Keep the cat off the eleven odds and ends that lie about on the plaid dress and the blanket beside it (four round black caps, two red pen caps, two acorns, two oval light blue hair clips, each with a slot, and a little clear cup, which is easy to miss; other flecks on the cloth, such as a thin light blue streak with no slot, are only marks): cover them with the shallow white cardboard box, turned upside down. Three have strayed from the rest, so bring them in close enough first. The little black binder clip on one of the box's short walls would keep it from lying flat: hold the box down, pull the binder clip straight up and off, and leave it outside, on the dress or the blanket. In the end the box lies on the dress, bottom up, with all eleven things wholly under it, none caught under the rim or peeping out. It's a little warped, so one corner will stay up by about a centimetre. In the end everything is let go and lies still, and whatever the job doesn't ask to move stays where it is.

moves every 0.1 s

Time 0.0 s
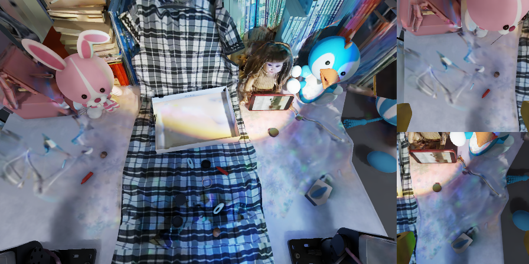C562 R594567312500588547600499503094 L401566303498589545600500506094

L502507499499502500500
L504514497498504500500
L510532493496510501489
L515543490495515502489
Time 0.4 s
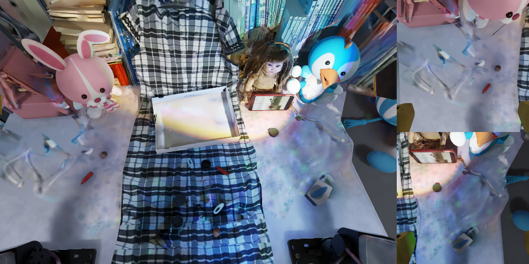C562 R594567312500588547600499503094 L402575300500592538600499502087

L520555488495521503483
L522560490495525503488
L523564491495527503483
L523564493496528503488
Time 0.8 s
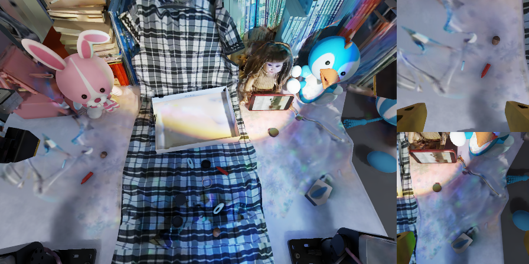C562 R594567312500588547600499503094 L408598293505597524598500480065

L524565494497528502483
L524564495497528502489
L522560497498526501485
L521556498498525501490
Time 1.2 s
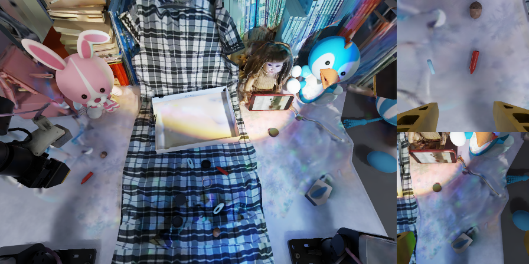C562 R594567312500588547600499503094 L415621287508599512589498455044

L515542502499519500492
L512529504500514500500
L507512507503509500500
L505505506503506499500
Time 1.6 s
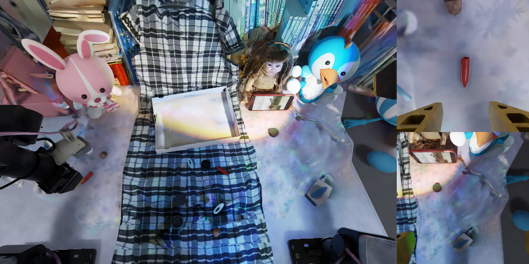C562 R594567312500588547600499503094 L418630287509599510583498444039

L503502502501503499500
L503501500
L503502498
L503502497
L503502497
L503502497
L503502497
L503501497
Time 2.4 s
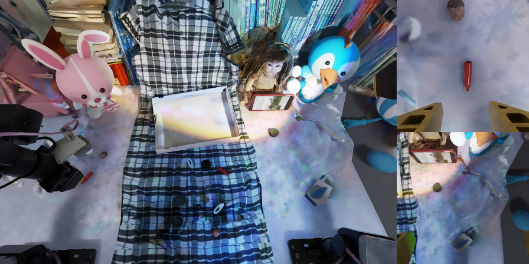C562 R594567312500588547600499503094 L418630288509599511582499443039

L503501497
L502501497
L502501497
L502501497
L502501497
L502501497
L502501497
L502501497
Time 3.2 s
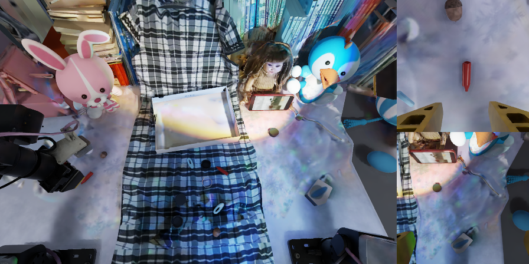C562 R594567312500588547600499503094 L418630288509599511582499442039

L502501497
L501500498
hold
hold
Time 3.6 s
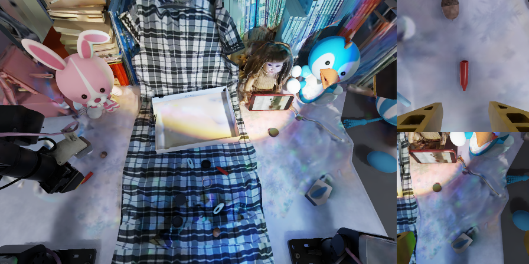C562 R594567312500588547600499503094 L419630287510599510581497442039

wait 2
R497507502499497500500 L501504502
R494514504498495499500 L501509503500501500500
R486534509495487498495 L502518505
R479549514494481497495 L502524507501502500500
R474561519494475496492 L502525509503502500500
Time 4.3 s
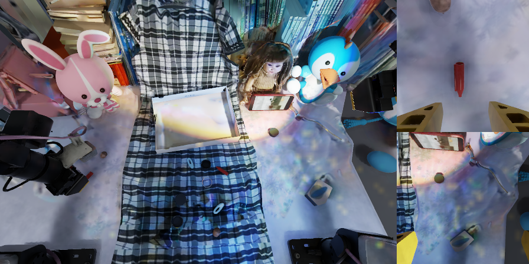C562 R590580312495592539599499515090 L419637286510599506581495441039

R471565524495471495492 L502523511504501500500
R469568529495469495492 L501517512505500500500
R468570531495468496492 L501513512505500500500
R468571531495468497492 L500509511505500500500
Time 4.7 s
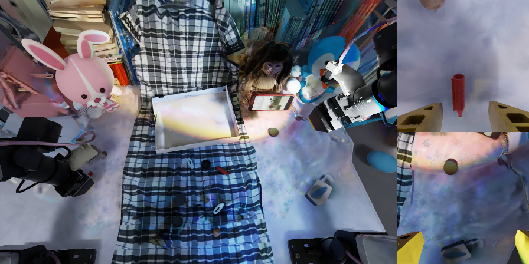C562 R581604318490596524590498544078 L420643287510599506580495440039

R467571530495468497492 L500509509505500500500
R468567528495469497492 L500509508504500500500
R469564525495470498492 L500509507503500500500
R477548518497477499492 L500507506
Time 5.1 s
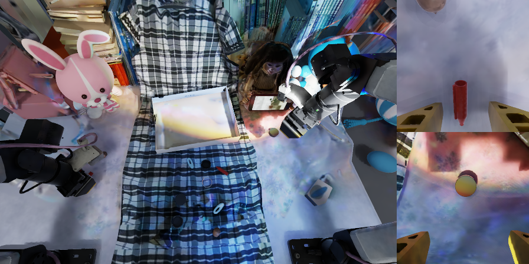C562 R573624325488598513575500567068 L420644287510599507580496440039

R483534512498483500492 L500506507
R490516506500489501494 L500503507503500500495
R493507502500493501500 L500499507503500500495
R495503499499496502500 L500499506502500500492
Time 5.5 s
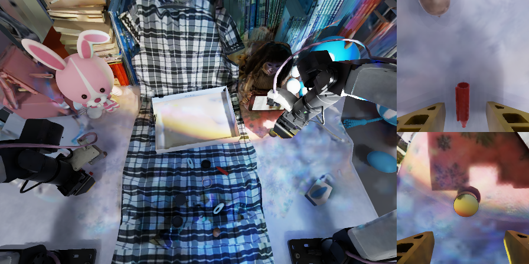C562 R570631328488599511565499576061 L419645288510599508580497440033

R495503497498497502500 L501500504502500500492
R495504496498498502500 L500500504502500500492
R495504496498498502500 L500500504501500500492
R495504496498498502500 L500500503501500500492
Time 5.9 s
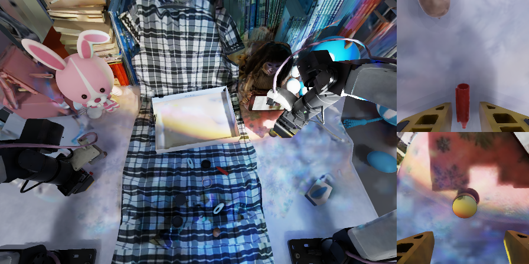C562 R570631329488599512565498576061 L420645288510599509580497440021

R496504495497498501500 L500499503501500500492
R496504494497498501500 L500499503501500500492
R496504494497498501500 L500499503501500500493
R496504494497498501500 L500499503501500500494
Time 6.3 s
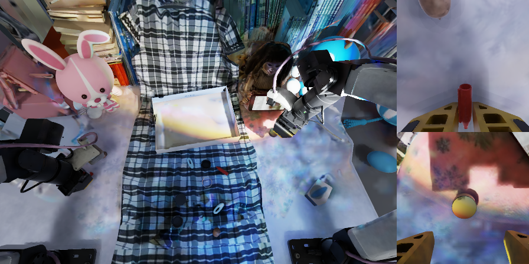C562 R570631329488599512565498576061 L420645288510599509580497440010

R496504494497498501500 L500499503501500500495
R496504494497499502500 L500499503501500500495
R496504494497499501500 L500500503501500500495
R497504494497499501500 L500500503501500500495
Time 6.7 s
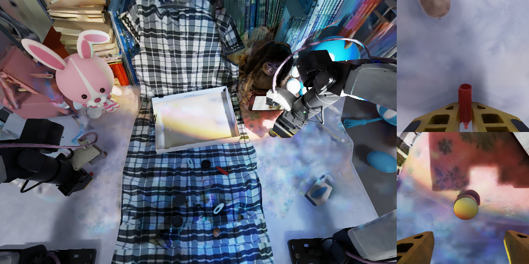C562 R569631329487598512564499577061 L420645288510599509580497440009

R498504495497499501500 L500499503501500500506
R499504495497500501500 L500499503
R499504495497500501500 L500499503
R499504495497500501500 L500500503
R499504495497500501500 L500499503
R499504495497500501500 L500499503
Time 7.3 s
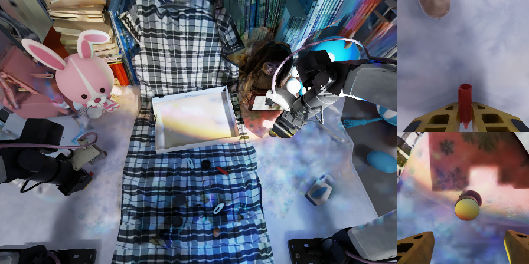C562 R569632329487598512564499577061 L420645288510599509580497440009

R499503495 L500500503
R500502496 L500499503
R500501497 L500499503
R501501498 L500499503
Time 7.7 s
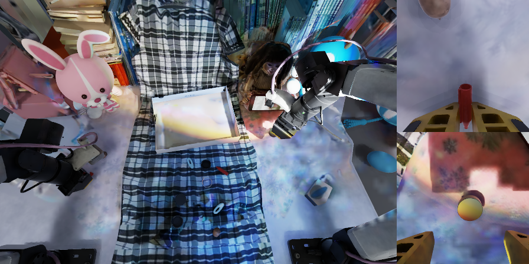C562 R568632328486599510563501577061 L420645288510599509580497440009

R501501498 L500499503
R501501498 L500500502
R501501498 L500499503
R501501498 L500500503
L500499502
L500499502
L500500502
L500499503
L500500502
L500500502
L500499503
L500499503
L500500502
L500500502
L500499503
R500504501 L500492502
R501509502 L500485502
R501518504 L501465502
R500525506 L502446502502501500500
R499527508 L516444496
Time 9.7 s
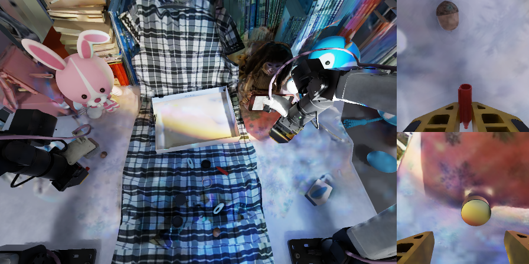C562 R568638326487599506563503577061 L420634291510599512579499439007

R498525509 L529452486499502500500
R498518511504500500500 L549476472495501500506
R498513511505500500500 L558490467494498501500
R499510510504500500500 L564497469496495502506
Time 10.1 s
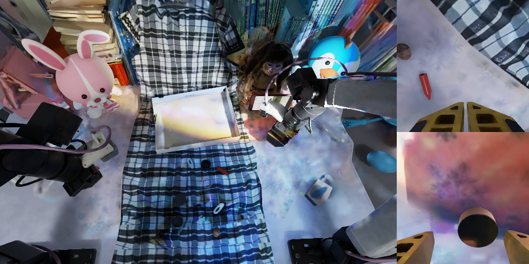C562 R568645327487599507563503577061 L439626284513599508571497430002

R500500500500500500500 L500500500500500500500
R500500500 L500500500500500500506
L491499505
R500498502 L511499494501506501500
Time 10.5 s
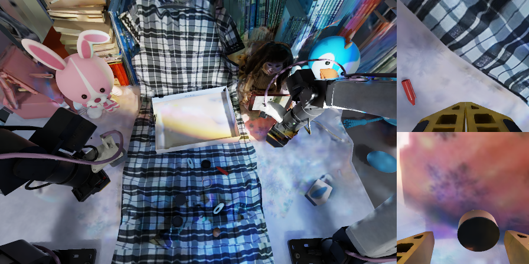C562 R568646327487599506563503577061 L442627282513599507570495428000

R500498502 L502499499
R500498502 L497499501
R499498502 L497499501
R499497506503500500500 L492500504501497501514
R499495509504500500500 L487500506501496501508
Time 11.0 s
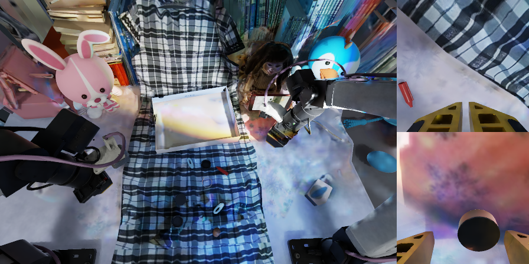C562 R568646327487599506563504577061 L442627282514599507569495428008

R500496511505500500500 L473502514501492502518
R500497512505500501500 L463504519501489502512
R500500511505500500500 L455506524501488503526
R499504509504500500500 L454506525502489503518
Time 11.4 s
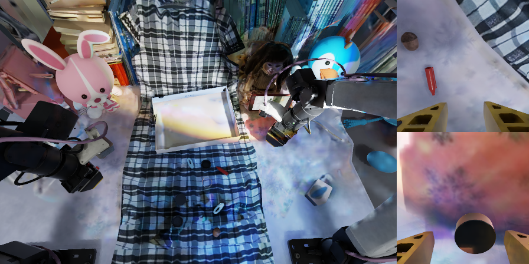C562 R568646328486599508563502578061 L431628287511599507579496439035

R499506507503500500500 L465511522503493502514
R500509505 L475514519504497502505
R500507504 L488519514504500502500
R500507504 L493524508503500501500
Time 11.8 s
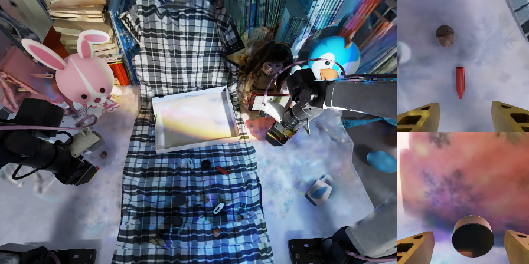C562 R568646328486599509563502578060 L424633292510599509582497442044

R500507504 L496527503
R500507504 L497527504
R500507504 L497521505503499501500
R500507504 L497516506503499501500
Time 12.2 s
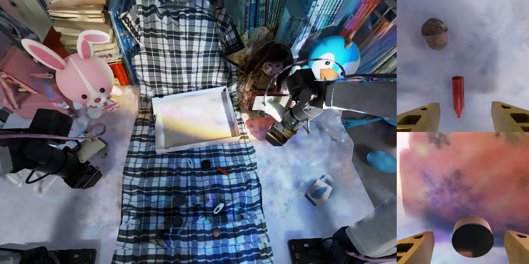C562 R568646328486599509563502578060 L424642292510599508581497442044

R500507504 L497512505503499501500
R500507504 L497512504
R500507503 L497512501
R501507503 L497512500
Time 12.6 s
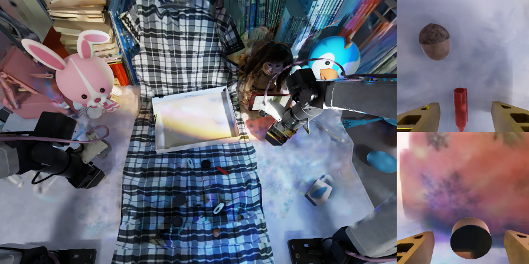C562 R568646329486599510563501578060 L424645293510599510581498442044

R501507502 L497508500
R501507502 L497507500
R500503501500501500495 L497505500501499501495
R500500501500501500495 L497502500501499501495
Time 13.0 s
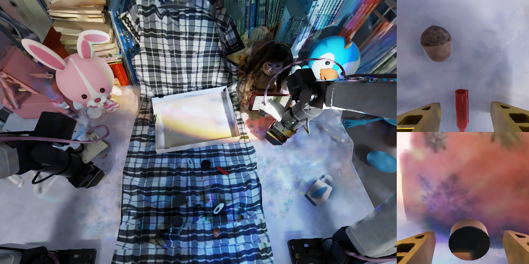C562 R568646329486598511563500578057 L424645294510599511581498442041

R500500500500501500492 L497502499500499501492
R500500499500501500492 L497503497499499501492
R501500499499501500492 L497502497499499501492
R501500499499501500492 L496503497499499501492
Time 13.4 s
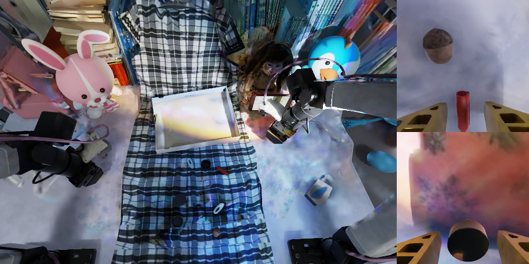C562 R568646330486598511563500578047 L424645294510599511581498442030

R501500499499501500492 L496503497499499501492
R500500499499500500492 L496503497499499501492
R500500498499500500492 L496503497499499501492
R500500498499500500492 L496503496499499501492
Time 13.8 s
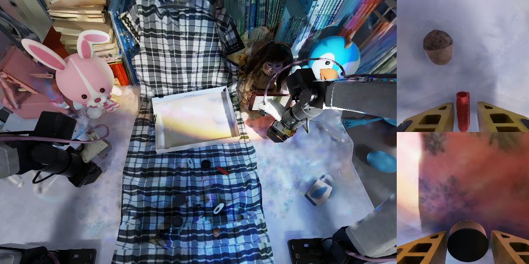C562 R568646330486598511563500578036 L424645294510599511581498442018

R500500498499500500492 L496503496499499501492
R500500498499500500492 L496502496499499501493
R500500498499500500492 L496503496499499501495
R500500498499500499495 L496502496499499502495
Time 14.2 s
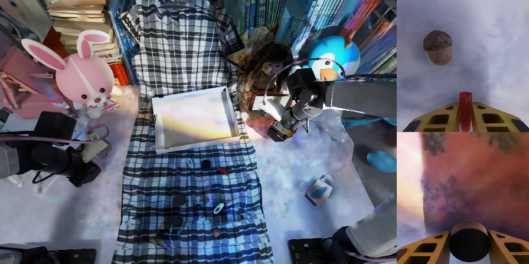C562 R568646330486598511563500578031 L424645294510599511581498442009

R500500498499500500495 L496503496499499502495
R501500499499501500506 L496503496499499502495
L496503496499499502495
L496503496499499502506
L496503496
